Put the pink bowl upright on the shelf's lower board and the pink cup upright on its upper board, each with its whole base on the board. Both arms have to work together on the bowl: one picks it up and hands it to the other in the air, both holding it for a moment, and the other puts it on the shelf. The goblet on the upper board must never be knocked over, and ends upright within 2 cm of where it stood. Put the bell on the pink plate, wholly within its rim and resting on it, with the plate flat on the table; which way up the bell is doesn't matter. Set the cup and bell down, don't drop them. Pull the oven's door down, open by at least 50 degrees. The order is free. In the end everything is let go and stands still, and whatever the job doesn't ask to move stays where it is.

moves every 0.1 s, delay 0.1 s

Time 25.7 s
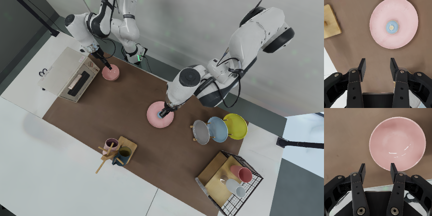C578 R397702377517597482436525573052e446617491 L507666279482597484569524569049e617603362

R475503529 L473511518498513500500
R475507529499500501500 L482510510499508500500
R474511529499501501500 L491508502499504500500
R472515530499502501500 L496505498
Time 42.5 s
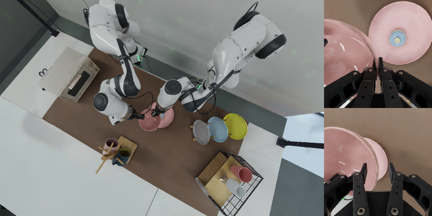C578 R466688274527596494406527520046e431619397 L495691280480597485577525558007e608603354

R481466507502501503500
R473471510504501506500
R470475511505501507500
R461480514505502512500 L505505491499495501493
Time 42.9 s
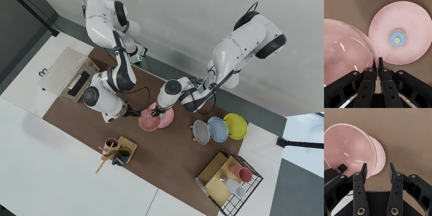C578 R462677277525597495405526520046e430617399 L495691280480597485577525558007e608603354

R455486517506503515500 L511510482498489501493
R453491520507504517500 L516515474497484501493
R452493522507505518500 L519518468495481501493
R451494523507505519500 L520520466494480500493
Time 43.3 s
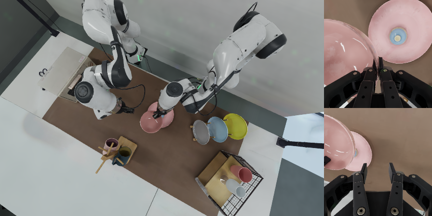C578 R450673282513599500403513522046e430616401 L498693277481597483572526565007e608603354

R452495523507505519500 L519520466493480500493
R452496524507505519500 L518521467493481500493
R452498525507505519500 L516522467494481500493
R453500526506505519500 L514523467494481500493
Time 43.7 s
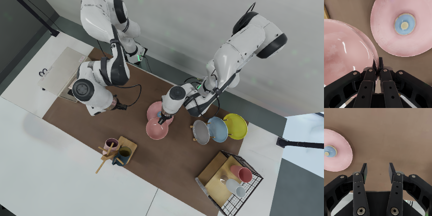C578 R436671288497600506403495525046e429615402 L505697269485596476558528576007e607603354

R453503528507505520500 L513525466494481500493
R453504530507505520500 L512527465494480500493
R455505531507505519500 L511527466494481500493
R454506531506505519500 L511527467494481500493
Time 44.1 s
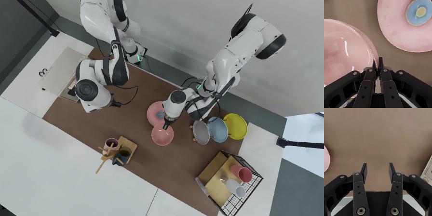C578 R423672295480597512406478527046e429614404 L512702260491595469543532585007e605603352

R454507531506505520500 L511527467494482501493
R454508532506504520500 L510527468495482501493
R455508532507504520495 L511527468495482501493
R455509532507504520495 L511527467495482501493
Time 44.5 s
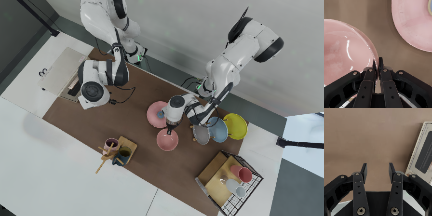C578 R411674302465592518412461528046e429612407 L517708252497593465526535590007e602603348

R455508532506504520495 L510527467494482501493
R455508531506504520500 L511525466494482501493
R455508531506504520500 L512524465494482501493
R455507530506504520500 L512522464495482501493
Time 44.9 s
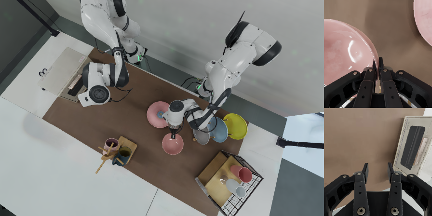C578 R398677309451583526421445527041e429611410 L524715245504592461509539592007e600604344

R455507530505504520500 L516520462495482501493
R456507530505503521500 L520519460495482501493
R457507529505503520500 L523518460494482501493
R458506528505503520500 L527516460494482500493
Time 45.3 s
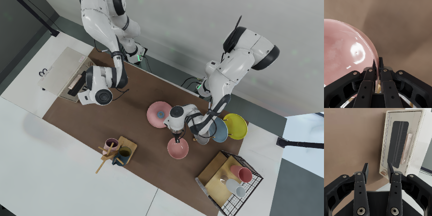C578 R385681317439572533432431525041e428610411 L531719237511591459492542590007e598605339

R459506526505502519500 L529514460495483500493
R459505525505502519500 L531512460495483500493
R468503520503501516500 L524510466496487499493
R468503519503501516500 L526508467496487499493
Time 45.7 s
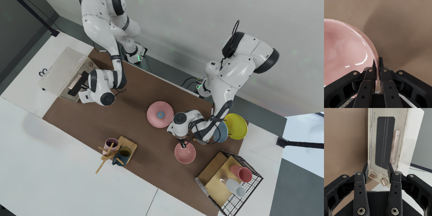C578 R373684325430559539444420522041e427610412 L541722228517589458477545586007e597606335

R467503518503501516500 L528507467495487499493
R463504519504501518500 L533506465495486499493
R469503515503501515500 L527506469496488499493
R467506515501501511500 L529506469496488498493
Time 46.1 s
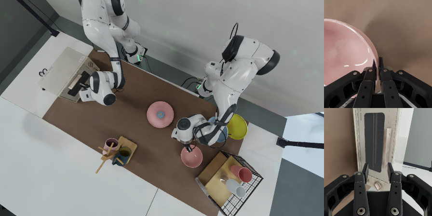C578 R364686331423548542455413519041e427610412 L551722222522588459466547582007e597607332

R465509514500500508500 L531506468496488498493
R460512514499499506500 L535505465495487498493
R465510512499499505500 L528506469496489498493
R476505507499499505500 L530505468496489498493
